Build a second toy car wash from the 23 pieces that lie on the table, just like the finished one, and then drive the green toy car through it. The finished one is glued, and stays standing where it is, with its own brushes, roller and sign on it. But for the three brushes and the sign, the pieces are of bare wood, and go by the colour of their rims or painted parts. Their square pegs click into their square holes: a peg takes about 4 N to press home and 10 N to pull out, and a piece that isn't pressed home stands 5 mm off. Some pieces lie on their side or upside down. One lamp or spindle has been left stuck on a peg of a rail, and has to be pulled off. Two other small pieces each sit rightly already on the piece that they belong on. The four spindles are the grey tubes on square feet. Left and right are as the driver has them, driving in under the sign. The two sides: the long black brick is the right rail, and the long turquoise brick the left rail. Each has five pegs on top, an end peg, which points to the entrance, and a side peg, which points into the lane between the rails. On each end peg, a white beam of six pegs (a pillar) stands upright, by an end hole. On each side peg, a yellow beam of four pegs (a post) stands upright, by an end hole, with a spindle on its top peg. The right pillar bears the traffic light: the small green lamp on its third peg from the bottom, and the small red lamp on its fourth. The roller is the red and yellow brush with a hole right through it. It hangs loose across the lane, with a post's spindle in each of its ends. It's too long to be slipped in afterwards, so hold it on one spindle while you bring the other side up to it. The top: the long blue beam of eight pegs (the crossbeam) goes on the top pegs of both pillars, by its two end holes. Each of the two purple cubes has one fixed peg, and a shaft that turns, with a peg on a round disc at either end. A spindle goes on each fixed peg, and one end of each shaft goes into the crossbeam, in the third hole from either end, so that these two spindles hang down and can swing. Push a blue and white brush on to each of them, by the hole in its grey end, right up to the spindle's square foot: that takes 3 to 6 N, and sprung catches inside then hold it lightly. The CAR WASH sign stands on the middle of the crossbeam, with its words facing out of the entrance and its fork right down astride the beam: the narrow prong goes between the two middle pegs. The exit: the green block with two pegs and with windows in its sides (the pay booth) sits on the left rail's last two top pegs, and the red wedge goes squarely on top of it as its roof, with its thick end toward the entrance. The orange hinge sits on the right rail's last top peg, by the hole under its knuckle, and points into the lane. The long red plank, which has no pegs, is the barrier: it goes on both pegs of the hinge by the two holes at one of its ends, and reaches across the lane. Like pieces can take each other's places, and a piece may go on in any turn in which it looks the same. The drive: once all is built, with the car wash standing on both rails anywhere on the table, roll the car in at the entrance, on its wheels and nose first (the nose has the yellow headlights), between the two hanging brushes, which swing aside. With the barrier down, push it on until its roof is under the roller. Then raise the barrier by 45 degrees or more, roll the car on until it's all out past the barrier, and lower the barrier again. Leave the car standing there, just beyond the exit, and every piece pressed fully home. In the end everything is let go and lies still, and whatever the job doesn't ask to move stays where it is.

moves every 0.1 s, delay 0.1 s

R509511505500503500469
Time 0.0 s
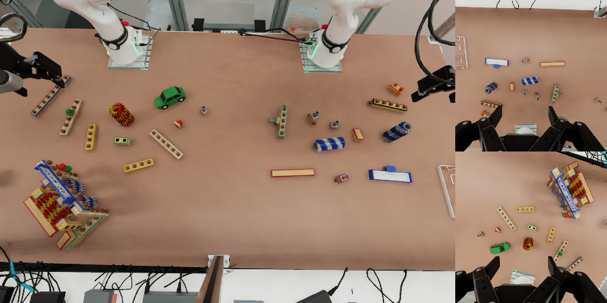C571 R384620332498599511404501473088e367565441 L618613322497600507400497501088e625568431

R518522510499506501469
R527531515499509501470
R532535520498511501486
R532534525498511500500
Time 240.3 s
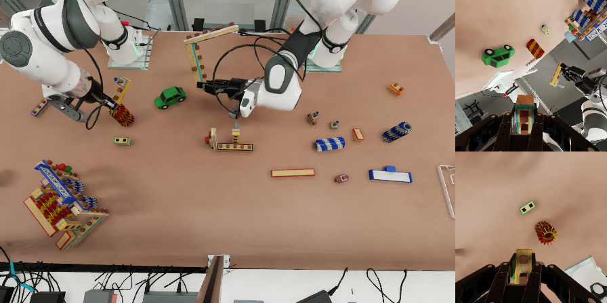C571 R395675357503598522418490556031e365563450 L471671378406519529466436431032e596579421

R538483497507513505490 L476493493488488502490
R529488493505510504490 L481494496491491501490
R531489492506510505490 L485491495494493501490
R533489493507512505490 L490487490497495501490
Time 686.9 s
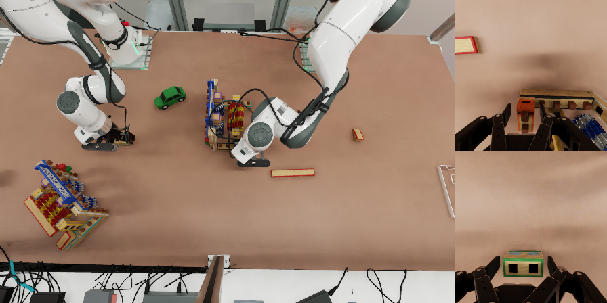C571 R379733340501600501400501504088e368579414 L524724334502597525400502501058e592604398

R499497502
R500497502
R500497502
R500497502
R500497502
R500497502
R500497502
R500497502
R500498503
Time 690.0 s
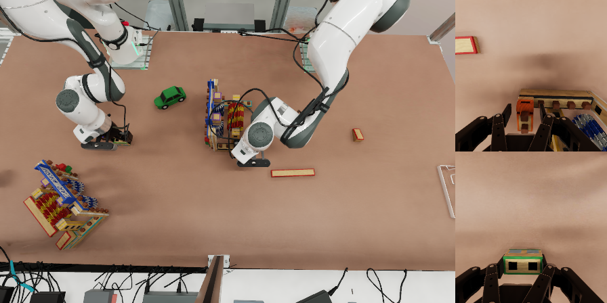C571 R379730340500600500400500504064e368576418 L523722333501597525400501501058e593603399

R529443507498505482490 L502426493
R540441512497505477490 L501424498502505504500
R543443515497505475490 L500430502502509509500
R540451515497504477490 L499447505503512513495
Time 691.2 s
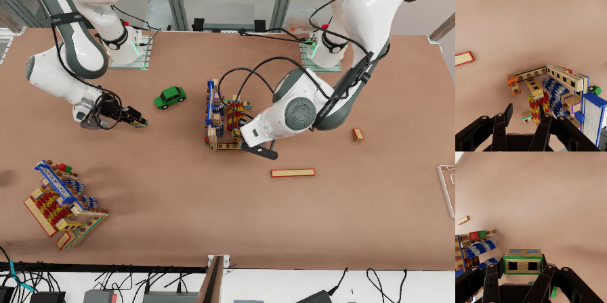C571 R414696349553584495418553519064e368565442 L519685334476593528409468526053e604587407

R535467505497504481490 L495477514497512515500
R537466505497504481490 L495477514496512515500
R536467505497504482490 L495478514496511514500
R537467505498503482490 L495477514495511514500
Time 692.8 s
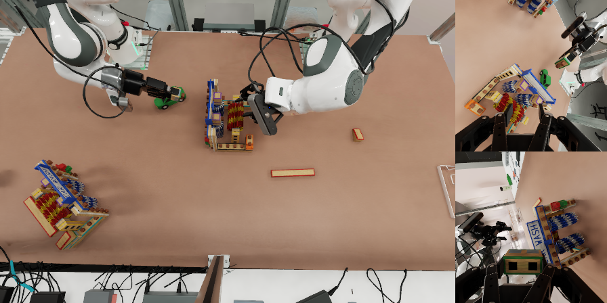C571 R459662360595529491475592531064e371563451 L509660347436571528458436565053e616574422

R535467500499504481490 L493475513489508515500
R534469499499504482490 L493475513489508514500
R535470498499504482490 L494475514489508514500
R537471497500504481490 L493474514488508514500
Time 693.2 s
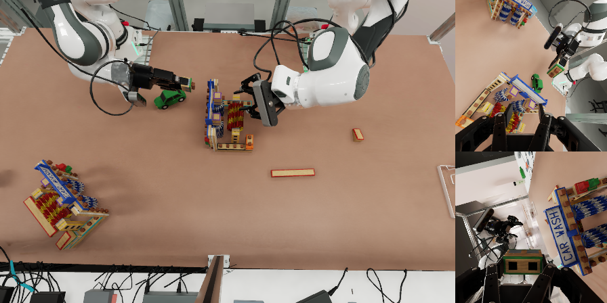C571 R470652364599513491491594534064e372563452 L507654349427563527473437573053e617571426

R535474496500504482490 L493474514489507513500
R534477493500504482490 L492472516487507515500
R534478490500504482490 L490468518485508517500
R532482485499504486490 L490465520483508519500
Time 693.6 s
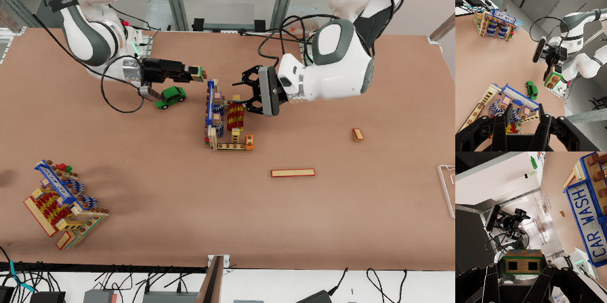C571 R479644368600496491507593536064e373564450 L504647352419553524487443581053e617569431

R529487480499505491490 L491466521483508519500
R522492477499505495490 L494473518487507513500
R515495477498505496490 L492477518489506512500
R509498478498505498490 L489479517490506511500
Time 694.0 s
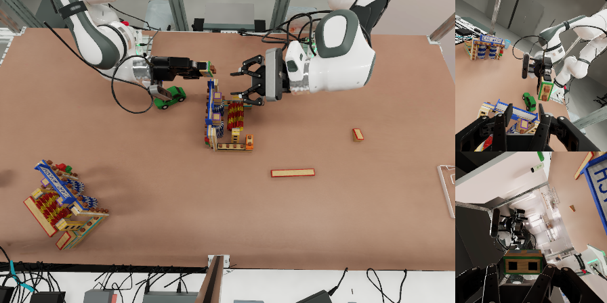C571 R486641368599490492513592537064e374565447 L501641355412543521499455589053e616567437

R506500479498505498490 L487481516490506512500
R505500480498505498490 L489484515492505509500
R505500480498505499490 L490488513495504506500
R505500480498505499490 L490490511497504504500
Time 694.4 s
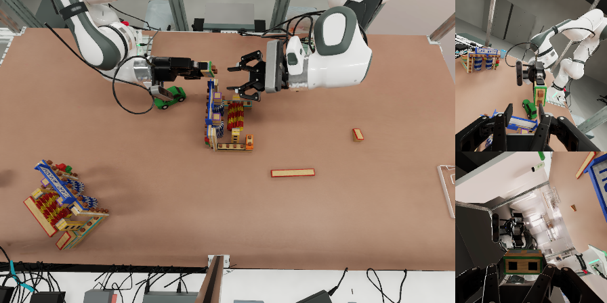C571 R486641367599489491514592536064e375565446 L499639357409537520504462592053e616566439

R505501483499504499490 L489491510498503503500
R504502488499503499490 L488492509498503502500
R503502494 L486494508498503502500
R501502498 L487494507498502502500
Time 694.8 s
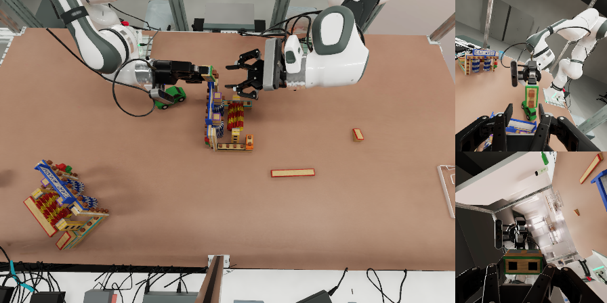C571 R487641362598488487516592535064e375566443 L497638359409536520506462592053e615566439

L489494505498502502500
R499498502 L490494504
R498498502 L491494504
R498498502 L491493503
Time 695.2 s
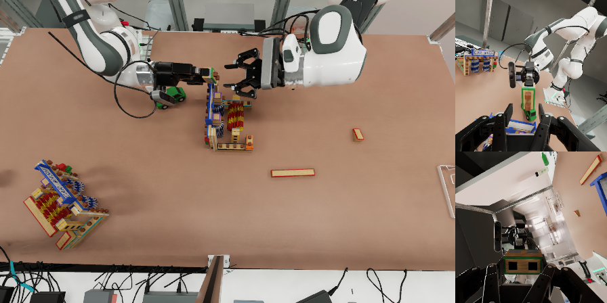C571 R488642362598488487516592535064e375566442 L497639359409537520506463593053e615566439

R498498502 L491493503
R498498502 L492494502
R498498502 L494494500
R498498502 L496495498
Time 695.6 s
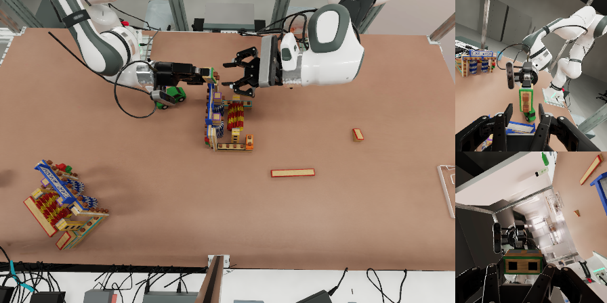C571 R488642362598488487516592535064e375566442 L495638361409536521507464593053e615566439

R498498502 L498496497
R498498502 L499497497
R498499502 L499499498
R498500502
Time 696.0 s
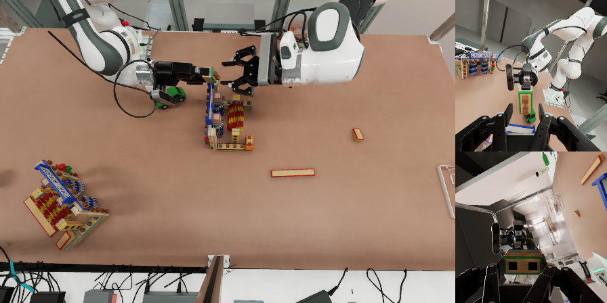C571 R488641362598488487516593534064e375566443 L494637360409536521508465593053e615566439

R498501502
R498501502
R499501502
hold
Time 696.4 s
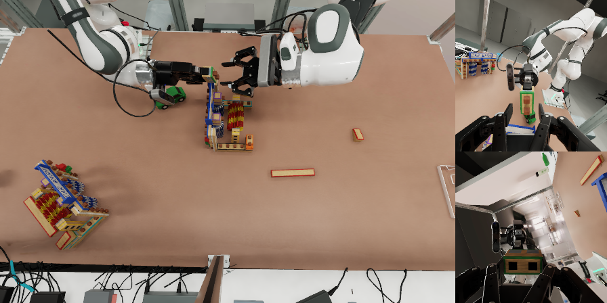C571 R487641362598488487516593534064e375566443 L494637360409535521508464593053e615567438

hold
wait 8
L493504504
L486507506500501499500
L486508506
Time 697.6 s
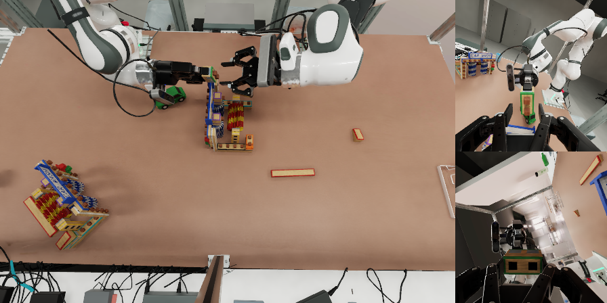C571 R487641363598488487516593535064e375565443 L493637361409535522508464593053e615567438

L483509505
L483509502
L484508501
L487506499
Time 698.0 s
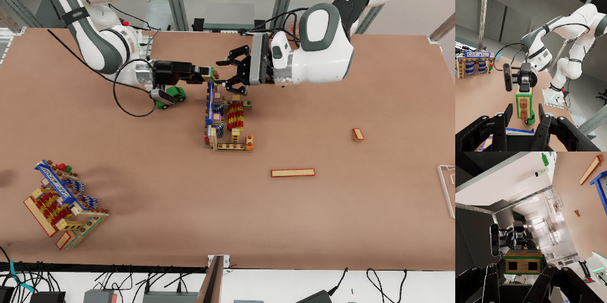C571 R487641363598488487516593535064e375565443 L489639363409536522508464593053e614567437

L489505499
L490505499
L489506500
L491505500
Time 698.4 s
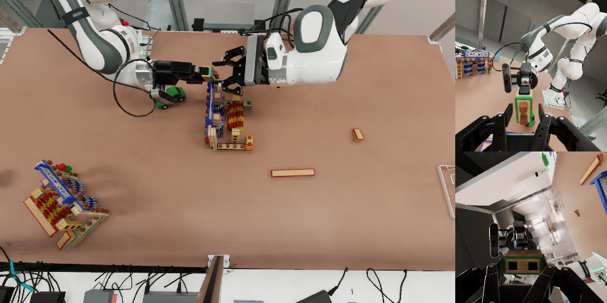C571 R487641363598488487516593535064e375565443 L486640363409535522508464593053e614568435

L490505500
L490505500
L492505499
L494504499
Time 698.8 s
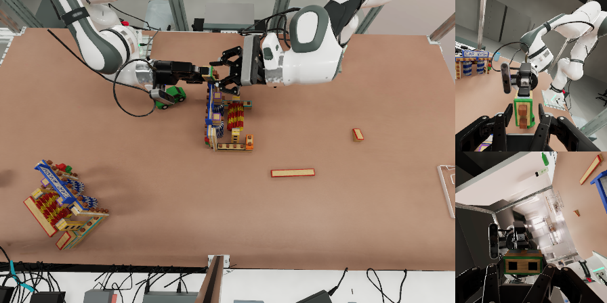C571 R487641363598488487516593535064e375565443 L484641364409535522508464593053e614568433

L496504498
L497503498
L498503498
L498503498
L498503499
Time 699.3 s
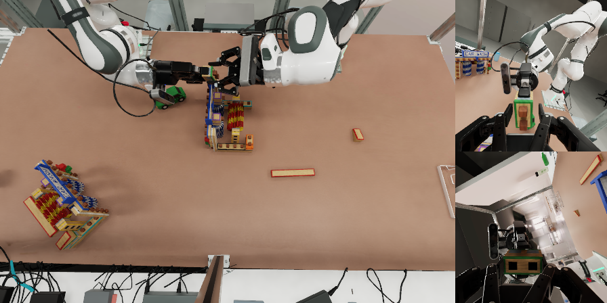C571 R487641363598488487516593535064e375565443 L484641364409535522508464593053e614569433

L498503499
L499502499
hold
hold
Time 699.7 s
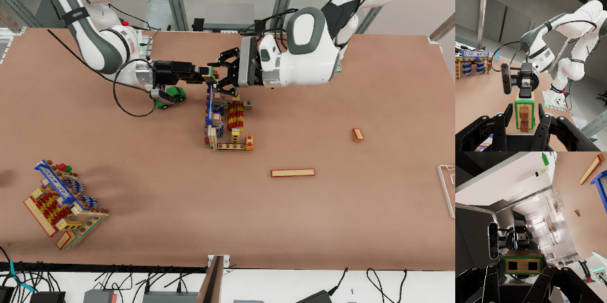C571 R487641363598488487516593535064e375565443 L483642363409535522508464593053e614569432

hold
hold
hold
L501500501500500500460
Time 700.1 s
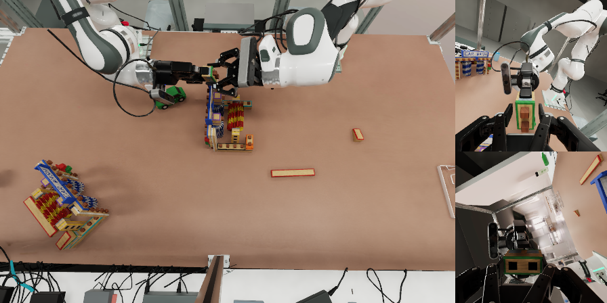C571 R487641363598488487516593535064e375565443 L483642363409535522509464593053e614569431

L501500501500500500460
L501500501500500500460
L501500500500500500464
L502500500500500500468
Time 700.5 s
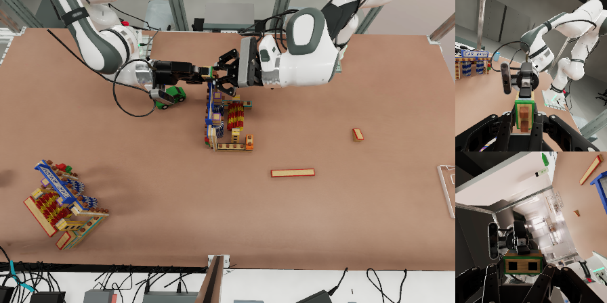C571 R487641362598488487516593535064e375565443 L483642363409535522509464593032e614569431

L502500500500500500468
L501500500500500500468
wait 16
R500500500500500500518
R500500500500500500518
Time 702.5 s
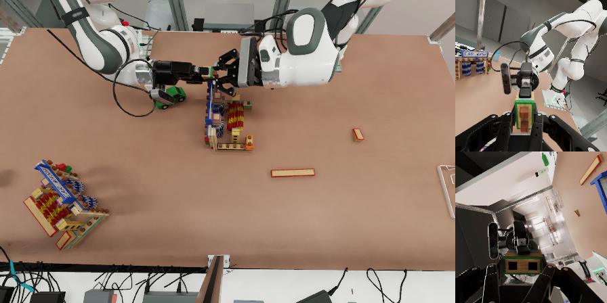C571 R487641362598488487516593535064e375565443 L483642363409535522509464593032e614569431

R500500500500500500518
R500500500500500500514
R499502499 L499500504
R499502498 L498499506
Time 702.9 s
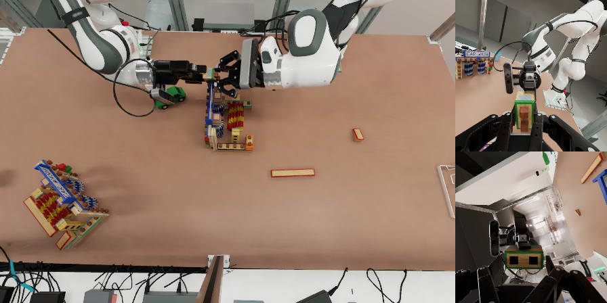C571 R487640363598487488516592534082e375565443 L484642362409535522508464593032e614569431

R499502498 L498499506
R499502498 L498499505
R499502498 L498499503
R499502498 L499499502
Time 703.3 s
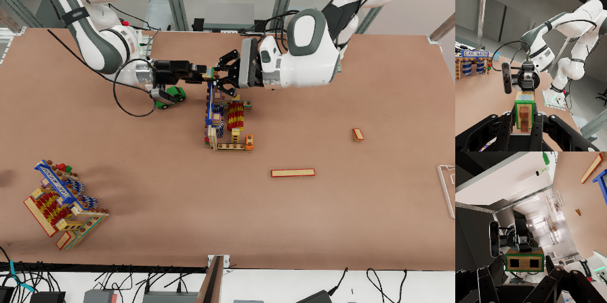C571 R487640363598487488516592534082e375565443 L483642363409535523509464593032e614569431

R499502498
R485504501
R472505503
R466506505
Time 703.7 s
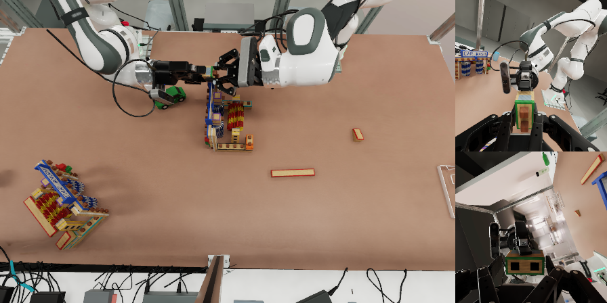C571 R485641362598488486516592535082e375565443 L483642364409535523509464593032e613569432

R465503509
R474500511
R484497513
R482497513498494506500 L508499492506497496490
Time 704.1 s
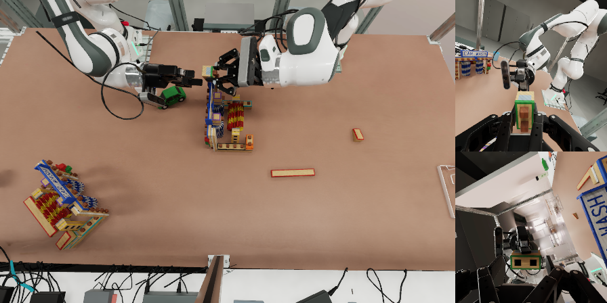C571 R477643361598488486516592535082e373565445 L483642364409536523509464593032e614569432

R475497513497490511500 L514498486512494492490
R466496509496487516500 L519498480517491489490
R461495504495487518500 L521499477520491486490
R462494501495486520500 L520498477521490486490
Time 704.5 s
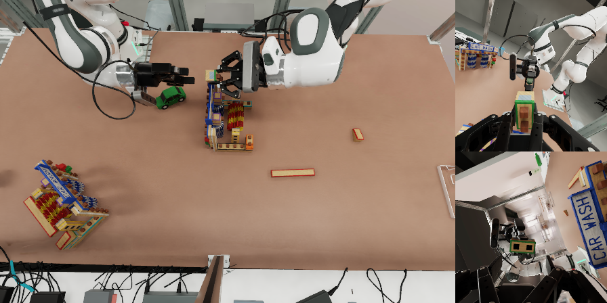C571 R469644363600500497501595533082e371564449 L488642359411540520498452588032e614569432

R465495501495485520500 L518497476522490486490
R467497501495485520500 L517497475521489486490
R468498501495485520500 L517497475521489486490
R467499501495484520500 L517498476521488486490
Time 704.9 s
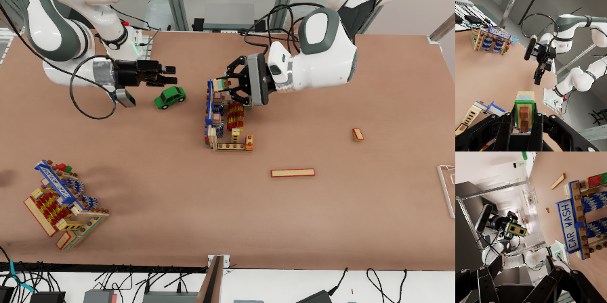C571 R458644363597521511477594526082e369563453 L494642353414548518480436575032e615569432

R466498501495483519500 L517499476521487487490
R466497502496482518500 L518502478521487487490
R465496501497482517500 L520505480521487487490
R465497501497481517500 L521508485520486487490
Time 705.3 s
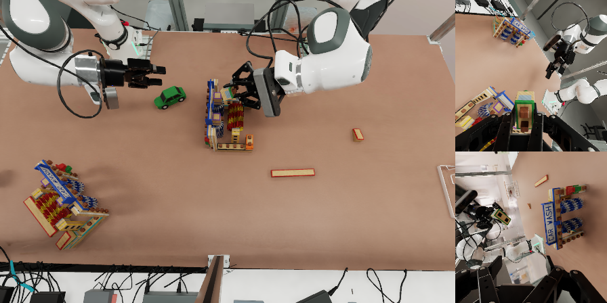C571 R447644363588542524454588515082e368563453 L500642347418555517462427556032e616569432

R465499500498481517500 L522511488520486486490
R466500499499480517500 L522513494519485486490
R466502497499480517500 L523514500519485486490
R469502496500481515500 L523515506518484486490
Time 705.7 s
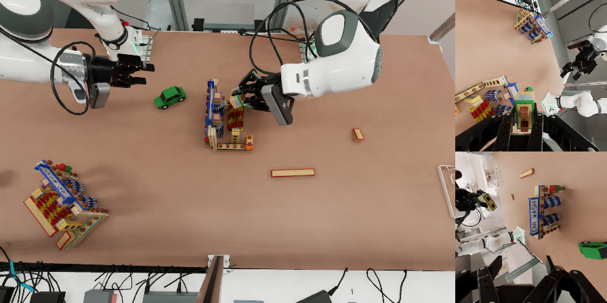C571 R437644364572559535437577501082e368563451 L507645344423561516446423534032e616568432

R472502495501483513500 L524519511518483485490
R481502496502488508500 L523519514516484485490
R489502497503492504500 L521518515514485486490
R495502499503495502500 L518515513512487488490
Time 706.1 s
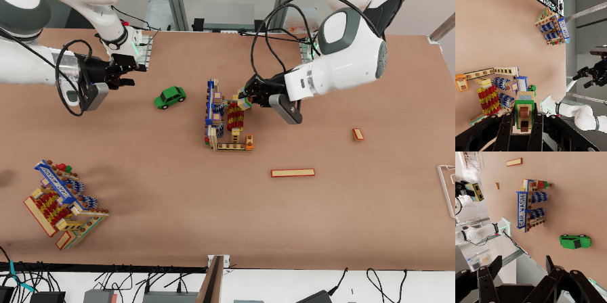C571 R430644363561567542429570492082e367564447 L512649347427567515434426510032e616567436

R496502500503496501500 L513512509508491491490
R497501501503496501500 L511510506506493492490
R497501501503496501500 L510510505505494493490
R498501500502497500500 L510510504505493493490
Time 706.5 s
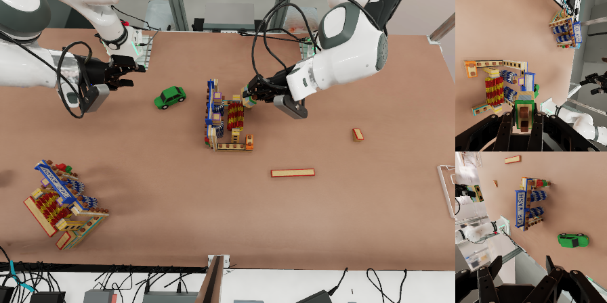C571 R430644363560567544429570491082e367564445 L515651350430570514429429499032e616566440

L510510504506493493490
L510510504505493493490
L509509504505494493490
L507507502503496494490
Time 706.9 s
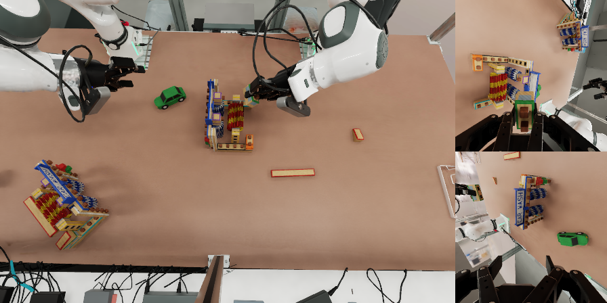C571 R429644363559566546429570491082e367565443 L517653351432572514427432490032e616566442

L505506501501497495490
L503504500500498496490
L503504499500499496490
L502504498500499496490
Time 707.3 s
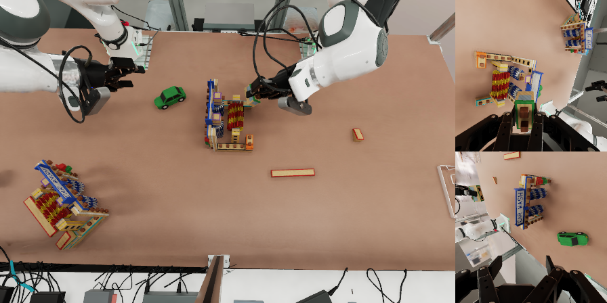C571 R429644362559566546429570491082e367565443 L518654352432573514426434488032e615566443

L502504498500499497490
L501503498
L500502498
L500501498
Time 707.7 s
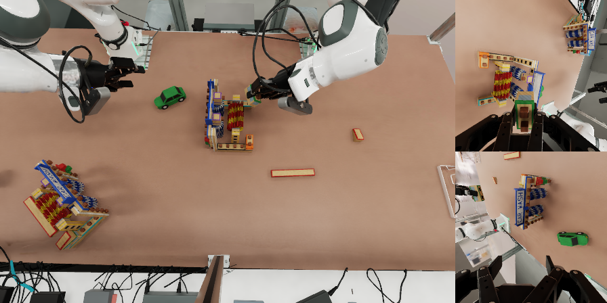C571 R430644363559566546429570491082e367565443 L519655352434574513425435487032e615565443

hold
hold
hold
hold
hold
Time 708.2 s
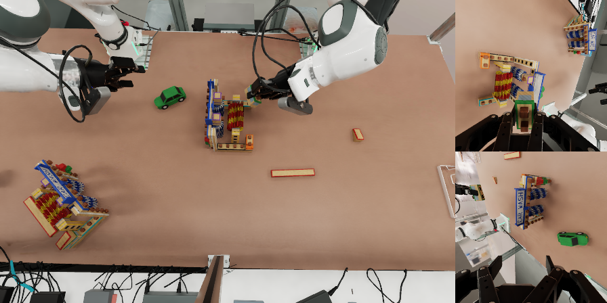C571 R430644363559566546429570491082e367565443 L519655352435574513424436487032e615565443

hold
hold
hold
hold
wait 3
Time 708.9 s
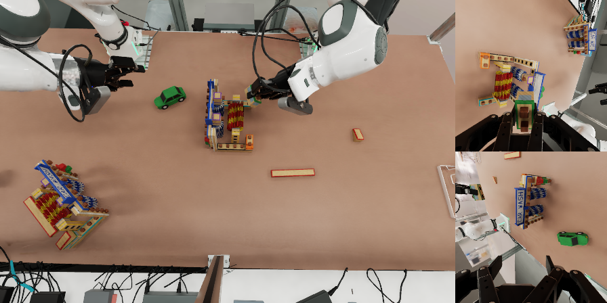C571 R429644363559566546429570491082e367565443 L519655352435574513424436487032e615565443

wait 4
L505505504504494496490
L510510508509488493490
L516515513512483490490
L520518517512481489490
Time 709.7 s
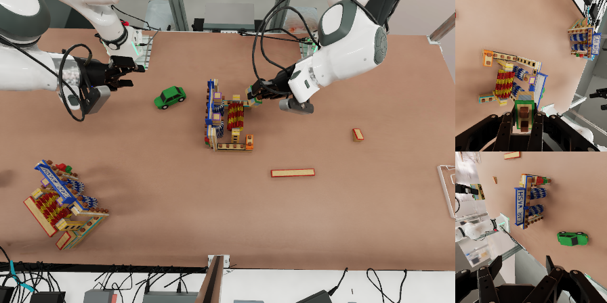C571 R429644363559566546429570491082e367565443 L520656352437576513423440476032e615565443

L523519520512479488490
L525518522511478487490
L526517523510478486490
L526516523510477486490
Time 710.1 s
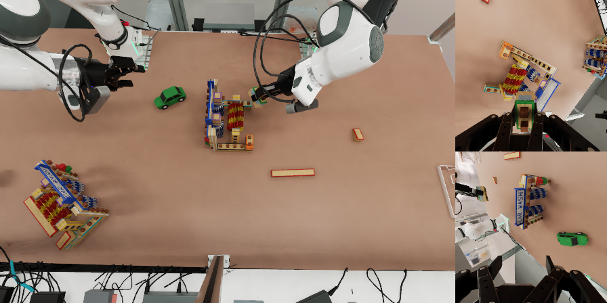C571 R429644363559566546429570491082e367565443 L525662356442581512425454452032e615565447

L525516524509477487490
L525518523509477487490
L524520524508477487490
L523522523508476487490
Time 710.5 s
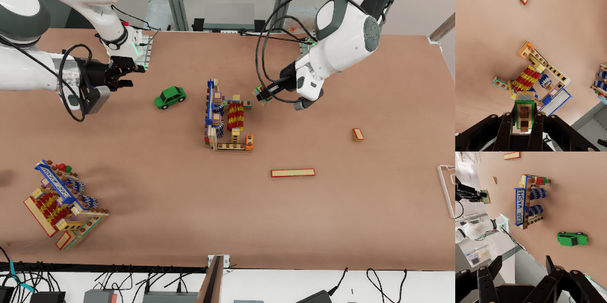C571 R429644363559566546429570491082e367565443 L530667361449586510434469431032e614564452

L520523523508476487490
L518524523507475488490
L514524522506475488490
L513525521506475488490
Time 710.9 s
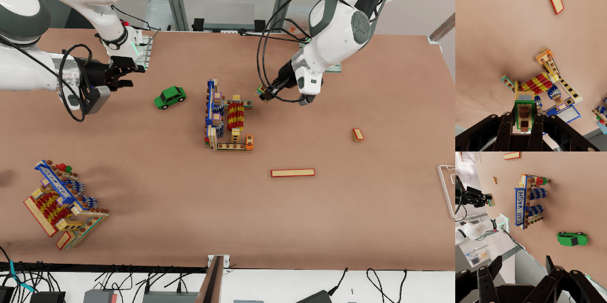C571 R429644363559566546429570491082e367565443 L532673366456590507451483415032e613564456

L510525521506475488490
L508526519505475488490
L506526518505475488490
L504526516505474488490
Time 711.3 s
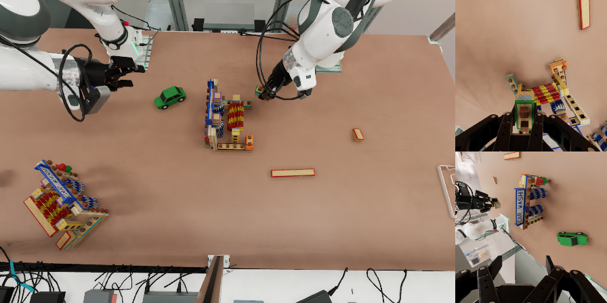C571 R429644363559566546429570491082e367565443 L532681371465593504473494404032e611564458

L501530517504476490490
L497534518503478491490
L494541520502485494490
L491545522502492497490
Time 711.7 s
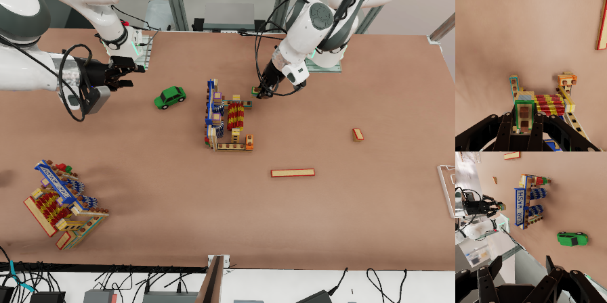C571 R429644363559566546429570491082e367565443 L529688377473596500495498400032e610565457

L489548522502496499490
L493538516
L491538517
L490539518
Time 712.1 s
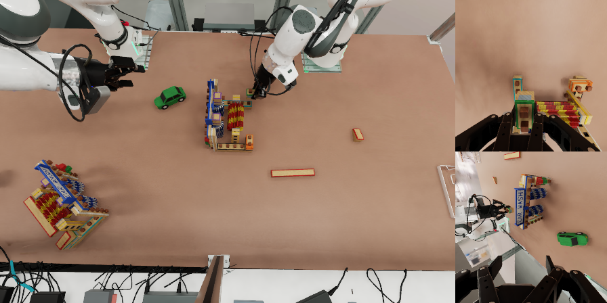C571 R429644363559566546429570491082e367565443 L526699382474597500497499400032e610566448

L489540521
L490534521
L492532519
L496528514
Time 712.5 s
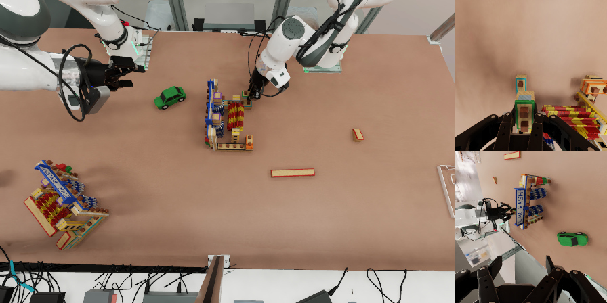C571 R429644363559566546429570491082e367565443 L521708387474596500498500400032e610568436

L498525511
L499522511
L500517509
L502515507
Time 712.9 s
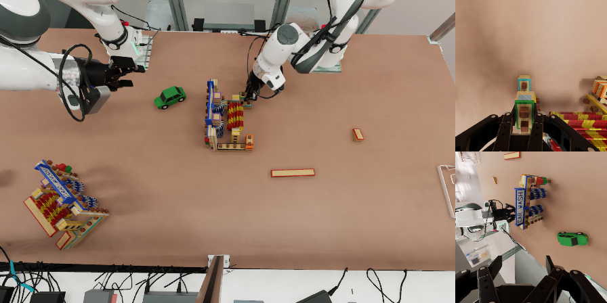C571 R429644363559566546429570491082e367565443 L520714389474597501498500400032e608571430

L502513505
L503513504
L503514504
L503514504
